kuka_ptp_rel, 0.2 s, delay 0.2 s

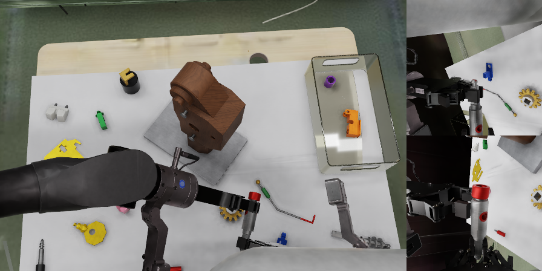R joints -22 56 -44 -116 91 9 12, 181 -14 157, 31 88 -36, 7 -40 -91, 11. L joints -68 50 109 -115 54 -24 -11, 245 -12 181, -7 -72 -69, 31 64 -70, 35. Camera 112 64 964, 32 -1 -95, -3 -100 0

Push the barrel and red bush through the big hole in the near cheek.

R: GRIP(0.0)
L: PTP_REL {A1 -1.20, A2 3.14, A3 -0.06, A4 0.46, A5 0.43, A6 -1.93, A7 1.64}
L: GRIP(36.1)
